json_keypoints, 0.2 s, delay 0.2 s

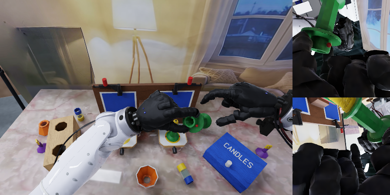R 370 -180 399, -28 83 -47, -87 -43 -24, 44, tips -24 -123 182, -19 -179 186, -18 -134 104, -4 -136 98, 14 -135 95. L 338 -119 391, -41 -87 -28, 40 -45 80, 27, tips 11 133 195, 10 173 183, 1 131 108, 14 131 99, 30 132 94. Camera 84 -9 723, 71 2 -70, 3 -100 0
{"right": {"points": [403.6, -280.6, 455.4, 397.6, -166.8, 406.2, 342.2, -194.2, 390.8], "thumb": [-23.5, -122.9, 182.3], "index": [-19.4, -179.1, 186.1], "middle": [-17.9, -134.0, 104.1], "ring": [-4.0, -136.0, 97.9], "little": [13.6, -134.6, 95.2]}, "left": {"points": [387.1, -14.6, 424.4, 347.0, -129.2, 409.6, 328.4, -108.3, 372.1], "thumb": [10.8, 132.8, 194.8], "index": [9.9, 173.1, 183.0], "middle": [0.8, 130.6, 108.2], "ring": [13.9, 130.9, 98.7], "little": [30.2, 131.5, 93.9]}}

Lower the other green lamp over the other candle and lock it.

{"right": {"points": [402.9, -275.4, 449.4, 398.2, -160.9, 400.7, 340.5, -189.5, 384.4]}, "left": {"points": [386.3, -16.9, 423.9, 340.7, -125.2, 397.9, 332.7, -116.2, 381.7], "thumb": [10.4, 133.5, 194.8], "index": [9.9, 173.2, 183.1]}}
